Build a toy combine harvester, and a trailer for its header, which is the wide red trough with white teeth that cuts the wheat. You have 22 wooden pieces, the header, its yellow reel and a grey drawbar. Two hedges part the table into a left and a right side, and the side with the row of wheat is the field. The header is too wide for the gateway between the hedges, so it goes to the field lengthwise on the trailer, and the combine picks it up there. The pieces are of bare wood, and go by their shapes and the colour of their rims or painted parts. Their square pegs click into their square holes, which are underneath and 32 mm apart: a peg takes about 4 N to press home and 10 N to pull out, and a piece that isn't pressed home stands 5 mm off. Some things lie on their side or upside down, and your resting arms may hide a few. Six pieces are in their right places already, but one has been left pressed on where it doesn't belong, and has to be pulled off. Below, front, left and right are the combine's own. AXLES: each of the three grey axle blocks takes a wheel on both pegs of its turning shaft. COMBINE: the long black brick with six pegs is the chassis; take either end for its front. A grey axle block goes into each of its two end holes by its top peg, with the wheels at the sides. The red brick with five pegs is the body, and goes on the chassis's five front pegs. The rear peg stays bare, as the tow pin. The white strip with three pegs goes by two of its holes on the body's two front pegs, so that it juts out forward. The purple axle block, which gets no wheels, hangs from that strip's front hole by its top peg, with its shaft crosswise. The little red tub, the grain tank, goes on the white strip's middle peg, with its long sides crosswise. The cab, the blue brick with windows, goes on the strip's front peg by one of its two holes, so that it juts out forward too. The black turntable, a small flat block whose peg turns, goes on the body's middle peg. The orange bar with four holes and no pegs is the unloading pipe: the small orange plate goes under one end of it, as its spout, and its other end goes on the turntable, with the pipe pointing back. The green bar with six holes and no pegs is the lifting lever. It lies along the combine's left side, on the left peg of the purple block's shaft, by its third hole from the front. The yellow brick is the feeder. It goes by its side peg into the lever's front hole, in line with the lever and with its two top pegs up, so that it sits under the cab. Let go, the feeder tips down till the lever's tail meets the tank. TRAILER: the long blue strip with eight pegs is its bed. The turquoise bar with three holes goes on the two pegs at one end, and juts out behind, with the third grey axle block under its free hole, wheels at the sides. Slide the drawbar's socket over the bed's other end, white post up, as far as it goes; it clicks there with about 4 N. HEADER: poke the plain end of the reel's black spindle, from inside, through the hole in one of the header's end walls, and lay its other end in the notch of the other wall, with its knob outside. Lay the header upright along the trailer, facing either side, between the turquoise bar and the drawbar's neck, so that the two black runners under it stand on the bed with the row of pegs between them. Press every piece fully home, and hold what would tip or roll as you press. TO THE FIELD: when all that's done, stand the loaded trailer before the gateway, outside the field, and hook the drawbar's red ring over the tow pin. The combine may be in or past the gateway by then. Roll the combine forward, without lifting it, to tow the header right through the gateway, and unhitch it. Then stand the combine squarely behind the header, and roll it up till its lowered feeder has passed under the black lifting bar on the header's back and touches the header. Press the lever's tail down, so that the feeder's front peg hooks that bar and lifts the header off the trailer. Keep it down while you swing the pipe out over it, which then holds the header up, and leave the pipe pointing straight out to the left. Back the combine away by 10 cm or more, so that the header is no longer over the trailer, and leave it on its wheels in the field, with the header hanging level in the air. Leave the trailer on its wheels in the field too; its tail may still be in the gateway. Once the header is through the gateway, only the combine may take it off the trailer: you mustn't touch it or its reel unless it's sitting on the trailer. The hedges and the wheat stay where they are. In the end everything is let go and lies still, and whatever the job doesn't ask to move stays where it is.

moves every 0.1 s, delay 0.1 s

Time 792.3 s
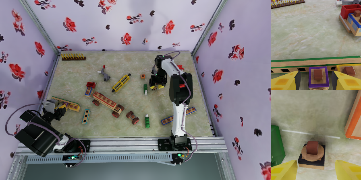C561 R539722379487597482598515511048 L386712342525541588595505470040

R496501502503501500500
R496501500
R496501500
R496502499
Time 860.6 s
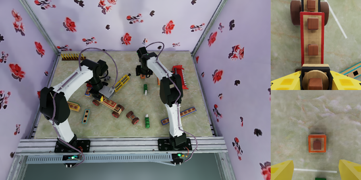C561 R517714403496597525599501511057 L454697346518595476449488415031

L502498503
L502498501
L501497501
L501497500
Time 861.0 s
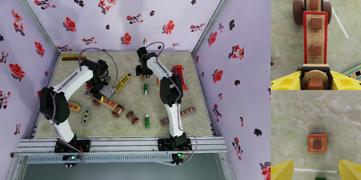C561 R517714403496597525599501511057 L454697347518595477449489415031

L501497501
L501497500
L501497500
L501497500
L501497500
L501497500
L501500501
L501502501
L501503501
L501504502
L501501503
L501501502
L502501502
L501501502
L501501502
L501501502
L502501502
L502501502
L501501502
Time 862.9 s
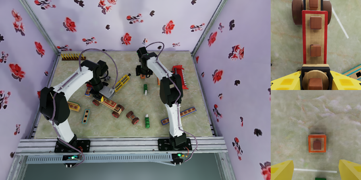C561 R517714403496597525599501511057 L454698347519595477449489415031

L501501502
L502501502
L501501502
L501501502
L501500500500500500490
L500500498
L499500497
L498500495499500500490
L497499494
L497499493
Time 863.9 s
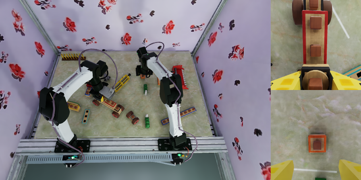C561 R517714403496597525599501511057 L454698347519596478449490415031

L497499492
L496499491497500501490
L496498491497500501490
L496498490496500502490
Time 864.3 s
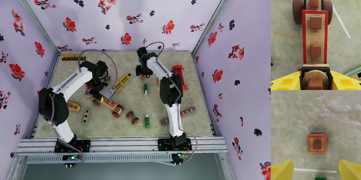C561 R517714403496597525599501511057 L454698347519596479449491415031

L496499491499500500490
L497500493501500499490
L498501495503500498490
L499501497504500498490
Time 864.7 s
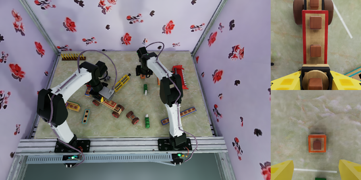C561 R517714403496597525599501511057 L454698347521596481449494414031

L500501500505500498490
L501500502505500498490
L501500502503500499490
hold
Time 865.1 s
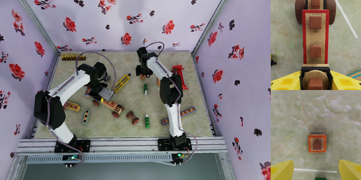C561 R517714403496597525599501511057 L454699347523596486449499414031

hold
hold
hold
hold
L500499502
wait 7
L498507500499500502490
L496514498498500503490
L494518497497500505490
L492520497496500506490
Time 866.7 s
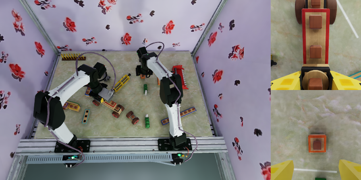C561 R517714403496597525599501511057 L454700347523596486449500414031

L490522496495500508490
L489524495494500509490
L489524494494500508490
L489524494494500508490
L489524494493500508490
L490524494493500508490
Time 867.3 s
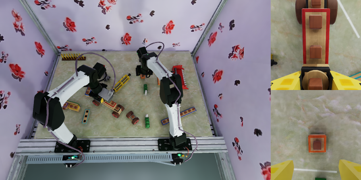C561 R517714403496597525599501511057 L454700347524596487449501414031

L493518496495500506490
L497511497496501503490
L499507498497501502490
L501502499499500500490
L501498500
L500495500
L500495500
L500495500
L500495500
L500495500
L500495500
L501496500
L501497499
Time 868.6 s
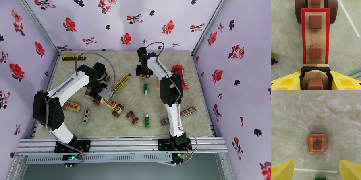C561 R517714403496597525599501511057 L454699347523597488449502414031

L500499497
L500500497497500500490
L500500497
L500500497
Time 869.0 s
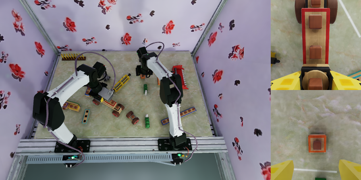C561 R517714403496597525599501511057 L454699347523597489449502414031

L500500497
L500500497
L501500497
L501500497
L501500497
R500508501 L500504499499500500490
R501516503 L500508500500500500490
R501525503 L500508500500500500518
R500531507 L500508500500500500518
R499531511 L498500500500500500516
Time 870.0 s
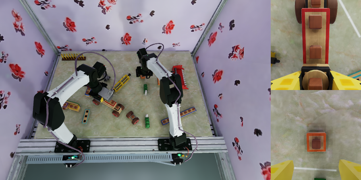C561 R518717402497597523599500511057 L454699347523597489449502414047

R499531513 L496492501
R499527512 L494482501
R500522511 L492473502
R501517509 L488470503498497501500
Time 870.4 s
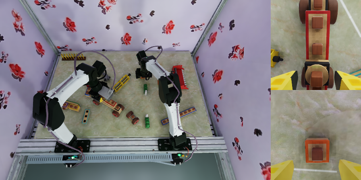C561 R517723404497597523599501511057 L454694349524597491450505414047

R501514507 L485471502496494503500
R501513506 L483482503494488505500
R501512505 L483493505492482507500
R502512505 L482504506490477508531
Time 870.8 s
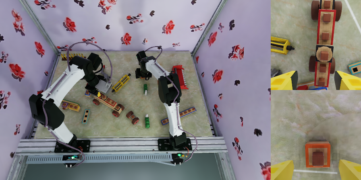C561 R517723404497597524599501511057 L452685352525597494455507411047

R502513505 L482507509491474509531
R502513505 L482507511492473509516
R502513505 L483507513494472508500
R502512504 L483508514494471508500
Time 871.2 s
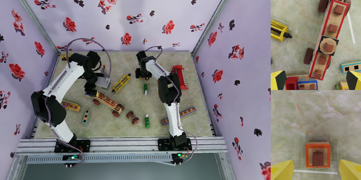C561 R517723404496597524599501511057 L449686355522597493477499403078

R502513504 L483509514494471508500
R502511503 L483509515495471508500
R501509504 L483510514495471508500
R500508503 L482510515496471508500
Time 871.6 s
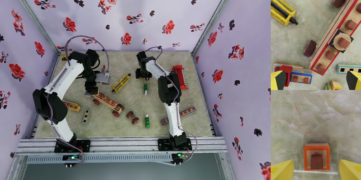C561 R517725405497597524599501511057 L445687359518598495504494400078

R500508503 L482510516496471507500
R501507503 L482511517497471507500
R501507503 L483511517498472507500
R501507503 L483512518498472507500
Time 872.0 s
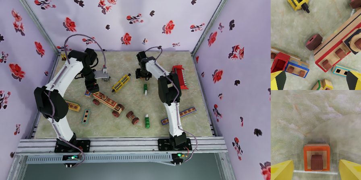C561 R517725405496597524599501511057 L441689363514599495531491405078

R501508503 L484512520499472507500
R501507503 L483512521500471507500
R500507503 L482513521501471507500
R500507503 L482513521501471506500
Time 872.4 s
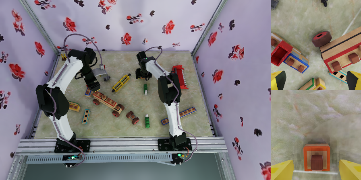C561 R517725405496597524599501511057 L438692366510599495554490417078

R501507503 L482513522501471506500
R501507503 L482514523501471506500
R501507503 L482515522502471507500
R501507503 L482516521502471507500
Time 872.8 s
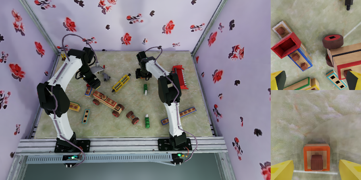C561 R517725405496597524599501511057 L434695371506600496577493437078

R500507503 L481516521502471507500
R500507502 L481518521502472506500
R500505501 L482518520503474506500
R500503501 L484516518503479505500
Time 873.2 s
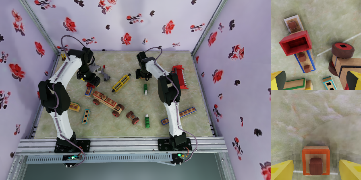C561 R517726405497597524599501511057 L431698374504600497590495456078

R500502501 L487515515503483505500
R500502501 L488517512502487504500
R500502500 L488518510501489504500
R500502500 L488519508500491504500
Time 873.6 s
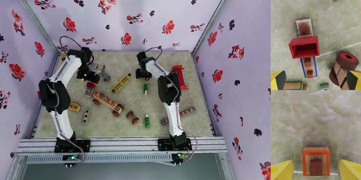C561 R517726406496597525599501511057 L429700378503600501596498471078

R500502500 L488522506499491504500
L488522505499492504500
L489520503499494504500
L490516503499496504500
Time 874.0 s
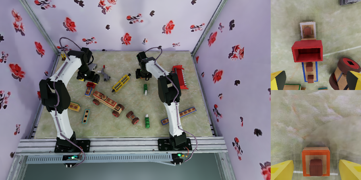C561 R517726406496597525599501511057 L428702379502600501597498477078

R500502500 L491514503499497504500
L491513502499497504500
L491513502499498504500
L491513502499498503500
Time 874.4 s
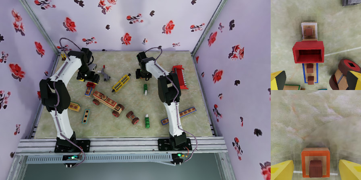C561 R517726406496597524599501511057 L428703379501600501598499479078

L492513502498498503500
L492513502498498503500
L492513502498498503500
L492512502499499503500
L492510502499499503500
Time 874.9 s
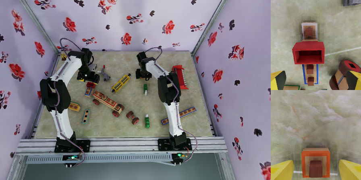C561 R517726406496597524599501511057 L428704379501600500598499479078

L493509501499499503500
L493509501499499503500
L494509501
L494509501
L494509501
L494508501
L494508501
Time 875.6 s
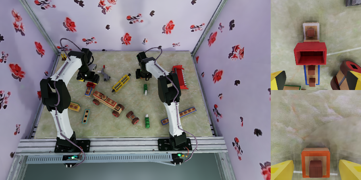C561 R517726406496597524599501511057 L427704379500600500598500479078

L495508500
L496506500
L496506500
L496506499
L496506499
L496506499
L496506499
L496506500
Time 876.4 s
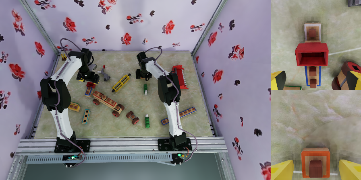C561 R517726406496597524599501511057 L427705379499600500598501479078

L497505500
L498504500
L498504500
L498504500
L498504500
L498504500
L498504500
L498503500
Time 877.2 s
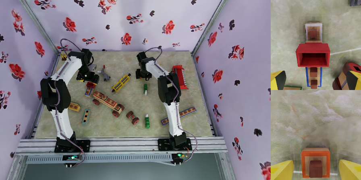C561 R517726406496597524599501511057 L426705379499600500598501480078

L498502499
hold
hold
hold
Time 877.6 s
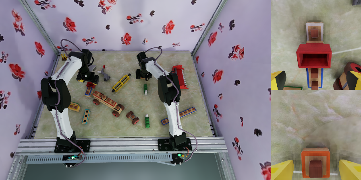C561 R517726406496597524599501511057 L426706379498600499598501480078

hold
R500500500500500500460
R500500500500500500460
R500500500500500500462
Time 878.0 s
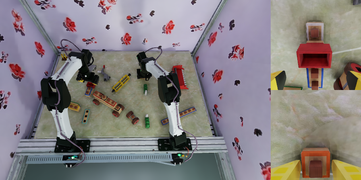C561 R517726406496597524599501511035 L426706379498600499598502480078

R501500500499500500471
R501500500499500500471
R501500500499500500471
hold
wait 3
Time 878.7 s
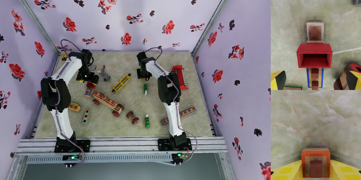C561 R517726406496597524599502511030 L426706379498600499598502480078

hold
hold
hold
hold
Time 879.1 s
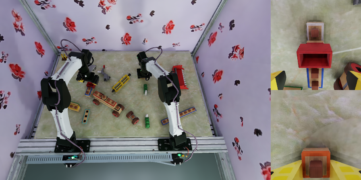C561 R517726406496597524599502511030 L426706379498600499598502480078

R500492499
R500484499
R489474489499504500490
R478464481499508500490
R469468471499512500490
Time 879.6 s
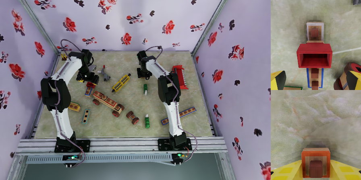C561 R517724405496597522600502510030 L426706379498600499598502480078

R462469465500513500490
R461470462501515500490
R475469472503513500490
R481469472504515500490
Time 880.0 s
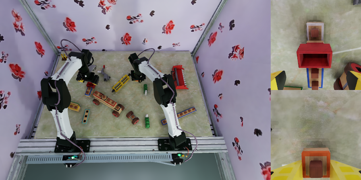C561 R504723395499599517600501500030 L426706379498600499598502480078

R481470470504516500490
R477472465504518499490
R480473471504514499490
R480474467505514499490
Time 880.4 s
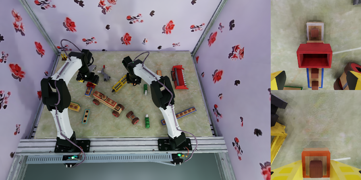C561 R497722387502599516599500488030 L426706379498600499598502480078

R483475465505516499490
R482475461506518499490
R485474471506514500490
R486477468507515500490
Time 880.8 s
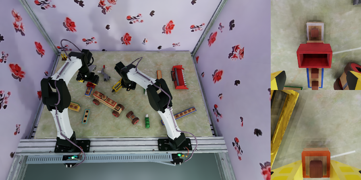C561 R491722378505599515598499478030 L426706379498600499598502480078

R489479468507516499490
R490480466507516499490
R488479469508514500490
R494478479507511501490
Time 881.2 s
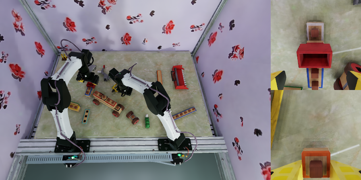C561 R486723368509598516594497467030 L426706379498600499598502480078

R498480485508510501490
R500482489508509501490
R499484488508508501490
R495483489508506502490
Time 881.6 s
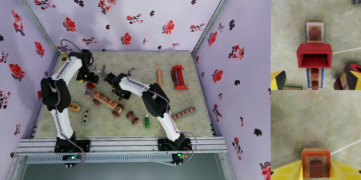C561 R486724363512598515591495459030 L426706379498600499598502480078

R493482491509505502490
R492481494509505503490
R493481495509505503490
R494482494509504503490
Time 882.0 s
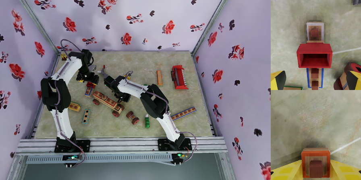C561 R484726359513598515589495455030 L426706379498600499598502480078

R495483495508503503490
R496482496508503503490
R496482496507502503490
R496481496506501503490
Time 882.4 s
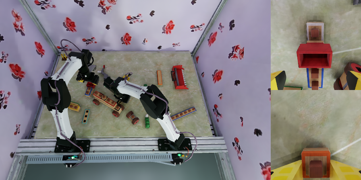C561 R484726359514598517588496453030 L426706379498600499598502480078

R496481497506501503490
R496481497506501503490
R496481497506500503490
R496481496506500503490
R496481497506500503490
R496481497506500503490
R496481497506500502490
R496481497506500502490
R496481497506500503490
R497481497506500502490
R497481497506500502490
R497481497506500502490
R497486497505500503490
R497489496505500503490
R497490496505500503490
R496492496505500502490
